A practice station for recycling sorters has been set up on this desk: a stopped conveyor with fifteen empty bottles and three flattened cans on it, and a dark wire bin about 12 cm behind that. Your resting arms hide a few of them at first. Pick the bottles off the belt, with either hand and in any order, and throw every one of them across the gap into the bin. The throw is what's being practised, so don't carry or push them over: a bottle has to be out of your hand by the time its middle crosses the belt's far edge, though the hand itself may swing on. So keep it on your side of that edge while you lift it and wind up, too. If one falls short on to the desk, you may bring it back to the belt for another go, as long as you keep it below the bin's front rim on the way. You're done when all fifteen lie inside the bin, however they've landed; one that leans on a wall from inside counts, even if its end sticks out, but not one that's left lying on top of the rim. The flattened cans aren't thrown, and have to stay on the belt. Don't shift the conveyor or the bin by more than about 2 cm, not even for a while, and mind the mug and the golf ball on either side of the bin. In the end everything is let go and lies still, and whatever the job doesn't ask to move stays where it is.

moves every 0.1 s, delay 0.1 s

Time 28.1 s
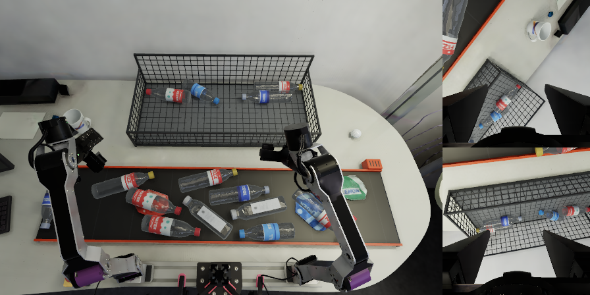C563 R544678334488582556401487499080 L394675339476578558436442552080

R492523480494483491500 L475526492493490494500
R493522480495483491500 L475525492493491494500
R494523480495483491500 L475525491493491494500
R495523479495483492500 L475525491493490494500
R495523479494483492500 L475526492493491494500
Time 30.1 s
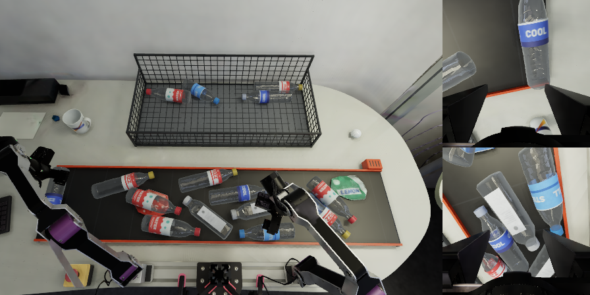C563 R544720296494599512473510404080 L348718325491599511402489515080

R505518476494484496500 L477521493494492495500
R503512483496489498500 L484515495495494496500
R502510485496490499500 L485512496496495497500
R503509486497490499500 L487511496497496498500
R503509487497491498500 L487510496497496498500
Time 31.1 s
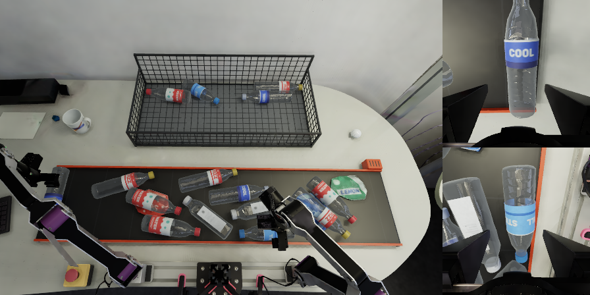C563 R547729286498600502502502400080 L338728322499600502400499502080

R501503495498497500500 L493506496498497499500
R500503494498497500500 L493506496498497499500
R500502496 L495504497
R500501497 L497502498
R499500498 L499500498
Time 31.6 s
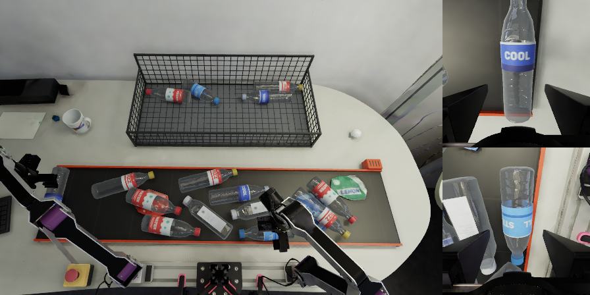C563 R547730285498600500505501400080 L335730322500600500400500499080

R499500498 L499499498
R499499498 L499499498
L499500498
hold
hold
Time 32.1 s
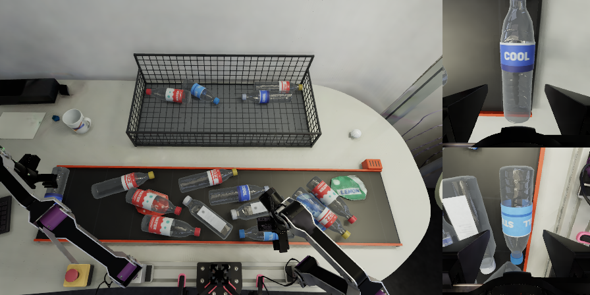C563 R547730284498600500505500400080 L335730321500600500400500499080

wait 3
R500510500 L500510499
R500519500 L500520499
R501526499 L502526498
R501527498 L503527498
R501528498 L502525499
R501528498 L502524499
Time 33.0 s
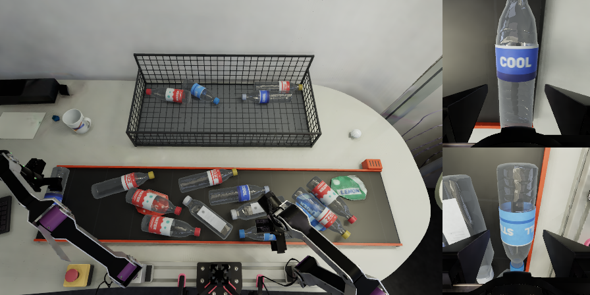C563 R546740285497600501505501400080 L335741321500600500400500499080

R501525498 L502522499
R502522498 L502520499
R502516499499500499460 L501514499500500499460
R502511499500500499460 L501509499500500499460
R501504500500500499460 L501503500500500500460
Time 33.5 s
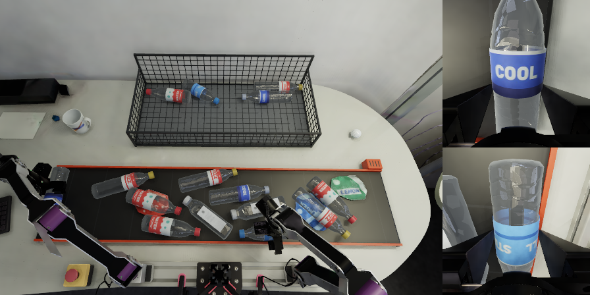C563 R546748284497600501506501400049 L335748321500600500400500498050

R501501500500500499460 L501501500500500500460
R501488500500500499460 L502489500500500500460
R501476501500500499460 L504477500500501500460
R502459506504500500460 L510460502503503503460
R501447513509500501490 L514446504507505507490
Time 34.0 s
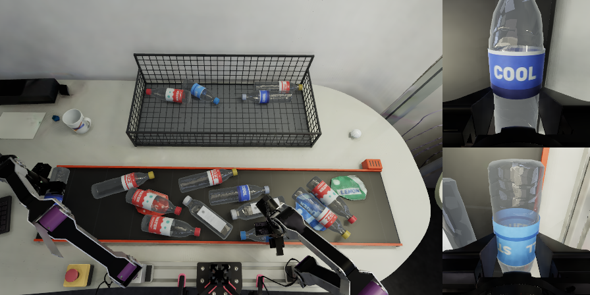C563 R548741283499600498506499400046 L336743320501600499400501498049

R502448515515501501490 L522442504511508511490
R502454515519501502490 L527447504513510513490
R503459513519500502490 L532452503514511513490
R504460513519500501490 L535454501514511513490
R504460514519501501490 L536455501514511514490
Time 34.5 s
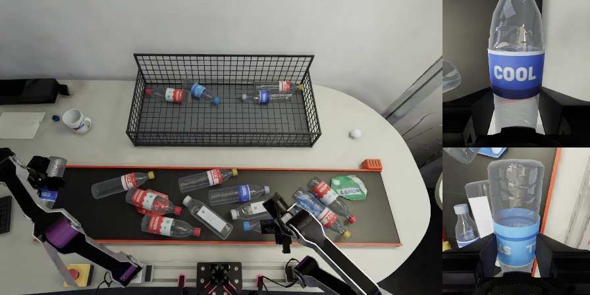C563 R549720289499597524505524403046 L347719321482596520403480511049

R504460514519501501490 L537457501514512514490
R504460514519501502490 L538458502514512514490
R505461514519501502490 L539459501514511513490
R505461514519501501490 L540460501514512513490
R505460515519501501490 L540460501514512514490
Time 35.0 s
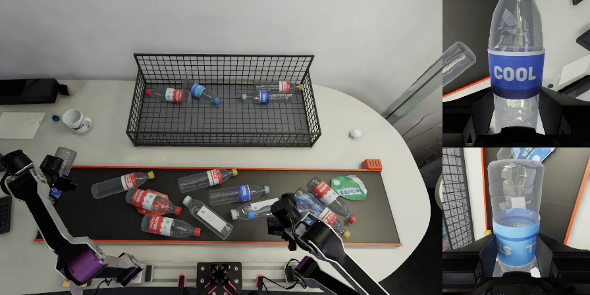C563 R552703295499586552504552415047 L363700322467584544413456520049

R505460515518501502490 L541461502515512514490
R506461515519500502490 L541461502515512514490
R506461516519501501490 L542462501514511514490
R507461516519501501490 L542462500514511515490
R507461516518501501490 L542463501514512514490
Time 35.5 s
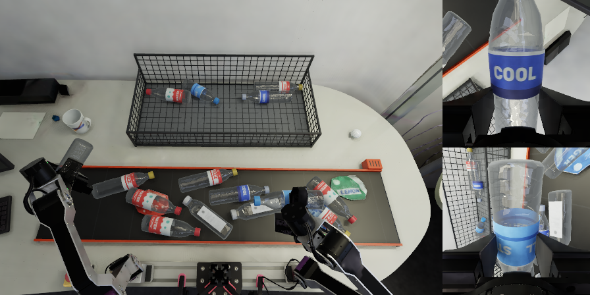C563 R554686302498567574504574433047 L382683324460563567429433521049

R508461515518502502490 L542463500514512514490
R509460516519502502490 L542464501514512514490
R510461516519503502490 L543463501515512514490
R512461516518504502490 L543464500515512514490
R511462515518503501490 L543465500514513513490
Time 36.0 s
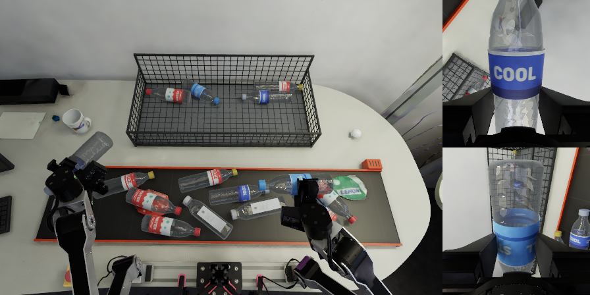C563 R556668310497542591503591458047 L400666325462536585451414514049

R511462515518503501490 L544465500514513513490
R510463515518502502490 L543465500514512513490
R511464515518502502490 L544466500514513513490
R512466515517503501490 L543466500514513513490
R512469514517504501490 L540468500514512512490
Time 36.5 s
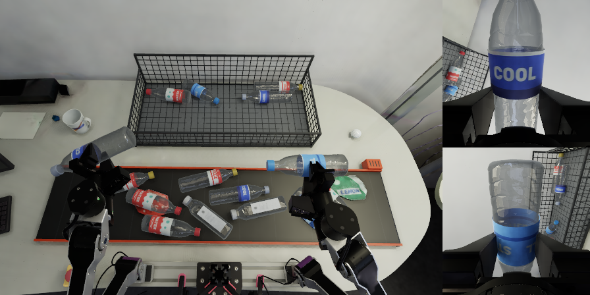C563 R560649317497512599501599488047 L420649325474508596474403501049

R510470514517503501490 L538470499513512512490
R508475513516502500490 L534474499513512512490
R508478512516503500490 L530476499514511512490
R507482511516503500490 L526480499513511513490
R506485510516502500490 L523483499513512513490
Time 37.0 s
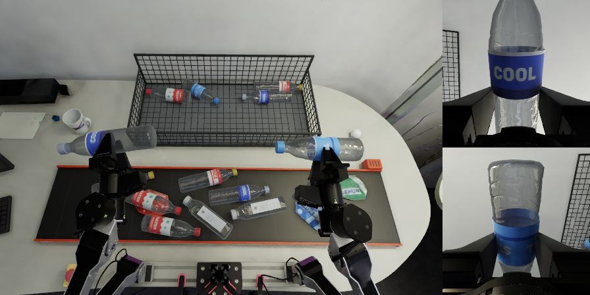C563 R563635321499482598499598518047 L435635326493482598495402482049

R506488509517502500519 L518485499517507507519
R506490508519502500519 L513487499520501502519
R504498507511502499516 L509497500511500500516
R503505506 L506505502
R502504503 L502503501
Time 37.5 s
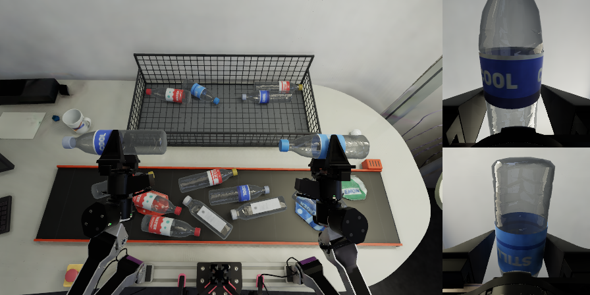C563 R564630323500461592500592539064 L440630325500461592499408461066

R502500501
R502501501
hold
hold
hold
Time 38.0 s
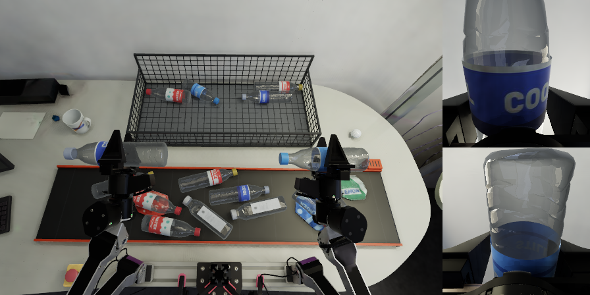C563 R564631323501460592500592540064 L440630325500461592499408461066

hold
hold
R499502500492500501460 L501503500493500501460
R499505501485500501460 L502506500485500501460
R499501498483500501460 L502503498482500500460
R499497496484500501461 L502498496483500499460
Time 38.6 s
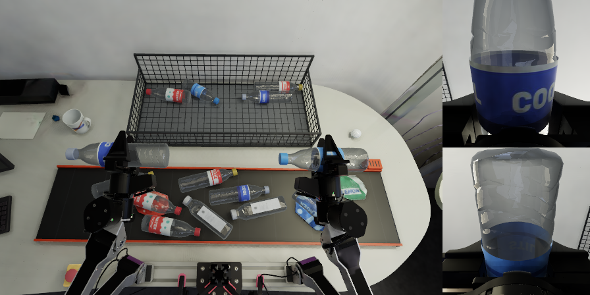C563 R565634325501477597501597523040 L441634326500478598501402478049

R498499498483500501461 L502499498482500499460
R498500499482500502461 L503501500481501499460
R498501499482500502490 L502501500482500500490
R499500499482500501490 L502501500482500500490
R499501499482500500490 L503502501481500500490
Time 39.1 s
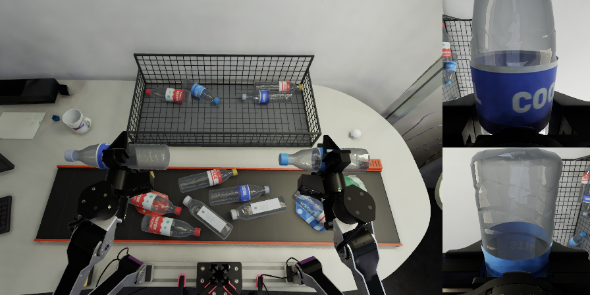C563 R564637324501510599500599490040 L442637325500512599501401512049

R498500500482500501490 L503502501481500500490
R497501501482500501490 L504502501481500500490
R497501501482500501490 L503502502481500500490
R497502502482500501490 L503502502482500499490
R497502502482500501490 L502503503482499499490
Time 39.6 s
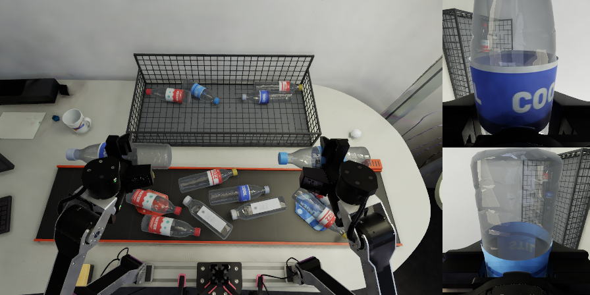C563 R563640323500541591500591459040 L444640324501544590501410544049

R498503502482500500490 L502503502483499500490
R499503503482500500490 L502502503485499500490
R500504517485501501490 L502503517488500500490
R500504531489502501490 L501505531490500499490
R501491548502501500525 L500492548502499500519
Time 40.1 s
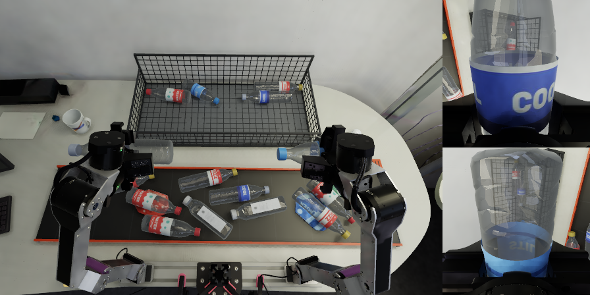C563 R562642327500564577499577436040 L445642328502564577501423564049

R501477557514501500525 L499477557514498500519
R502467559521501500521 L499467558521499499516
R501466556521501500505 L498465556521499499500
R503485531511502501510 L496485533510499499510
R504505509501502501509 L495507512500499499510
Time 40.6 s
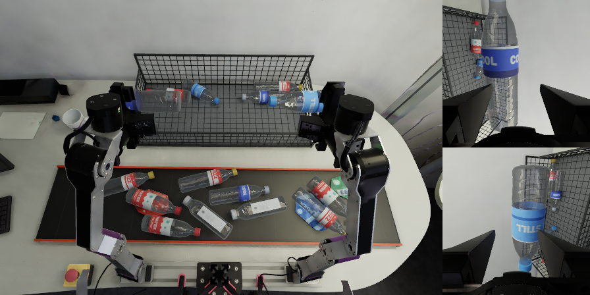C563 R562630352501541591499591459068 L445630353501542591500409542070

R507519491494504502505 L490521498494498499506
R509522485493505504500 L486524492492497499500
R511528482491506504500 L484528490490497498500
R512531481491507504500 L484531491490497498500
R512531480490507504500 L483534491489496498500
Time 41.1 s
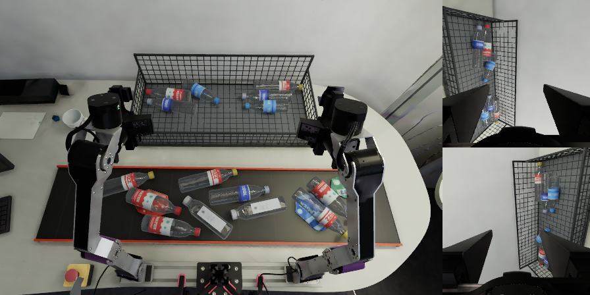C563 R566642348504553584491584447073 L439642351499554584498416554076

R513531480490508504500 L483534491489496498500
R513531481490508503500 L483534491489497498500
R513533481490507503500 L483533490489497498500
R513533481490507504500 L482533490489496498500
R513532480490508504500 L483533490489496498500
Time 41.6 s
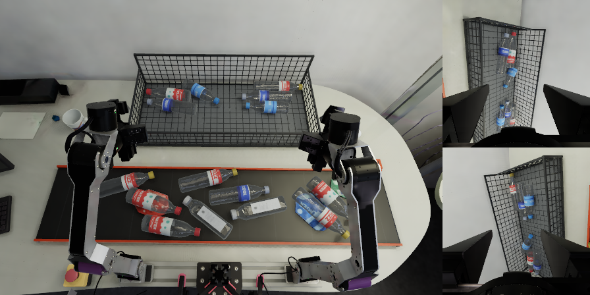C563 R571658340509567574479574436073 L432657348497567574493426567076

R512532480490507504500 L483534490489496498500
R511533481490507504500 L483534490489497498500
R511533481489507504500 L483534490489497498500
R511533481489507504500 L483534490488497499500
R511532481490507504500 L484534490488497499500
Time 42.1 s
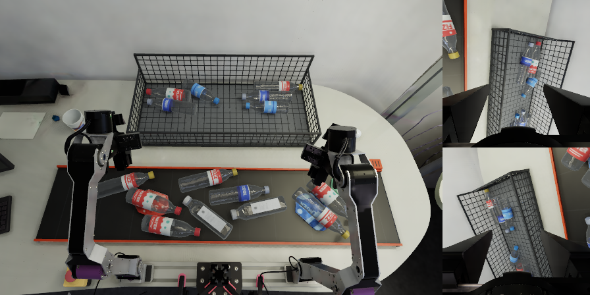C563 R576673333512579561467561428073 L425673344495579561487439578076

R511533481490507504500 L484534491489496498500
R511533481490507504500 L484534491489496498500
R511533481489507505500 L484535491488497498500
R511532481489507505500 L484535491488497498500
R512532481490507504500 L484536491488497498500
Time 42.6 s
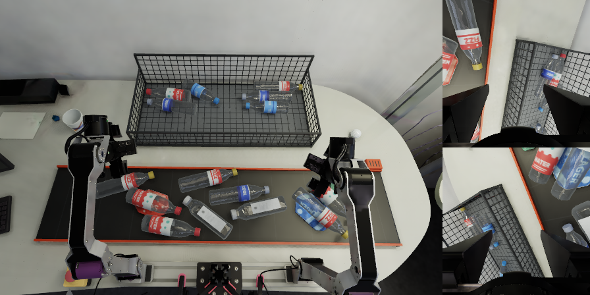C563 R581689325511588545455545423073 L418688340495589546482454587076

R511533481490507504500 L484536491488497498500
R511533481490508504500 L484535491488496498500
R511533482490508504500 L484536491488496498500
R510532482490507504500 L485536491488497498500
R510532482489507505500 L485536491488497497500
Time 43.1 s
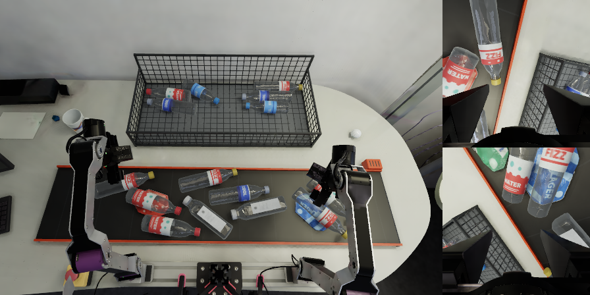C563 R586704317509595529444529422073 L411704337495596529477471593076

R511533482489507505500 L485535492488497497500
R511534482489507504500 L484535492489496498500
R510533483490507504500 L485534492489496498500
R506521489493505503500 L490523494492498499500
R506518490494504502500 L491519495493498499500
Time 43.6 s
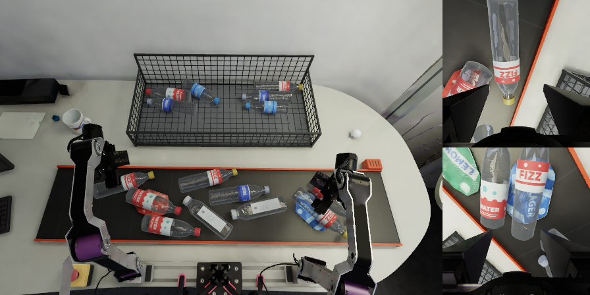C563 R591718309505599513435513425073 L404719333498599512472487595076

R505517491494504502500 L491518495494498499500
R505518490494504502500 L490518495494498499500
R504515492495503502500 L492516495495498499500
R503512493496502502500 L494512496496499499500
R503510495497502502500 L495510496496499499500
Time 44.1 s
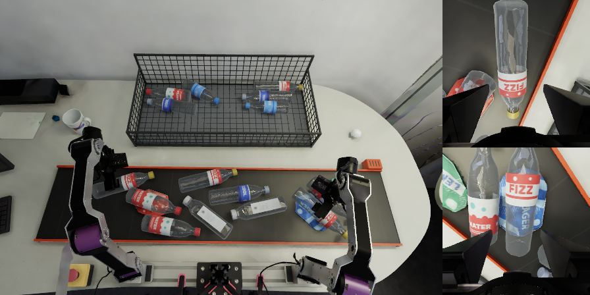C563 R593725306502600505431506428073 L401725332499600505470494595076

R502508495497502501500 L495509497497499500500
R502507496497502501500 L495508497497499500500
R502507496497501501500 L495508497497499500500
R503508496498502501500 L495508497497499500500
R502506496 L496507498
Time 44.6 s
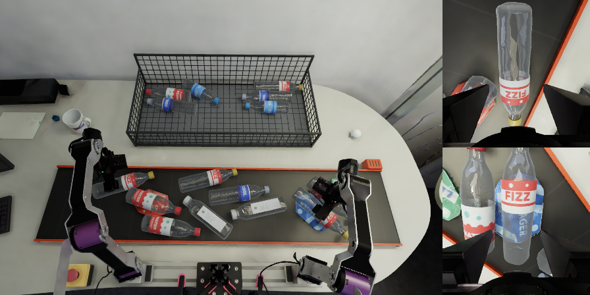C563 R594728304501600502429502429073 L400728331499600501469498595076

R501503497 L498504498
L498502499
L498501499
hold
hold
hold
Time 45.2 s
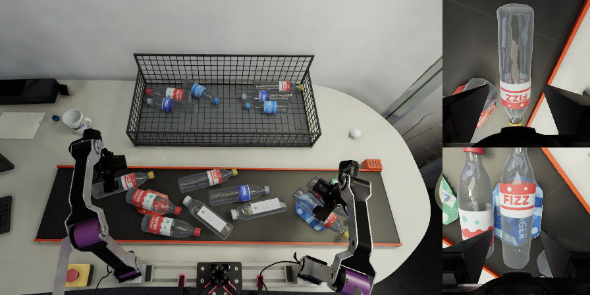C563 R594729304500600501429501430073 L399729331499600501469499595076

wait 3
R500513500 L500509500
R500525500 L500519500
R499533498 L500527498
R499535497 L501528497
R499529497 L501527497
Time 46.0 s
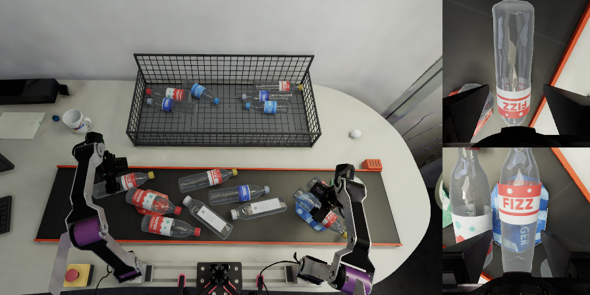C563 R594739305501600503429502430073 L399737331499600501469498595076

R499523497 L501527498
R500515498498500500460 L501524498
R500510499498500500460 L501522498
R500503500499500500460 L501515498499499499460
R500501500499500500460 L501509498499499499460
